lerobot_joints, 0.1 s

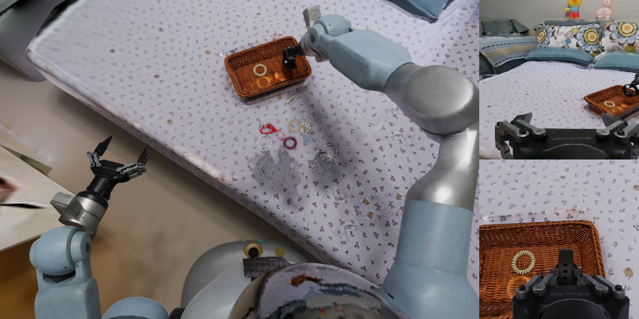R joints 42 73 -106 49 131 -34 5, 788 -167 118, 49 14 -86, 27 -96 0, 21. L joints 94 -61 -71 -135 -42 34 23, 419 318 264, 92 -29 -26, -29 -96 3, 104. Camera 123 46 926, 33 -2 -94, -5 -100 0
{"right_j1.pos": 41.5, "right_j2.pos": 72.6, "right_j3.pos": -105.7, "right_j4.pos": 48.6, "right_j5.pos": 131.2, "right_j6.pos": -34.4, "right_j7.pos": 4.7, "right_grip.pos": 20, "left_j1.pos": 94.5, "left_j2.pos": -61.3, "left_j3.pos": -70.7, "left_j4.pos": -134.5, "left_j5.pos": -42.3, "left_j6.pos": 33.9, "left_j7.pos": 23.1, "left_grip.pos": 100}

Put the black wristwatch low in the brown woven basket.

{"right_j1.pos": 38.5, "right_j2.pos": 75.1, "right_j3.pos": -107.0, "right_j4.pos": 43.3, "right_j5.pos": 131.1, "right_j6.pos": -34.0, "right_j7.pos": 2.6, "right_grip.pos": 0, "left_j1.pos": 94.5, "left_j2.pos": -61.3, "left_j3.pos": -70.7, "left_j4.pos": -134.5, "left_j5.pos": -42.3, "left_j6.pos": 33.9, "left_j7.pos": 23.1, "left_grip.pos": 100}
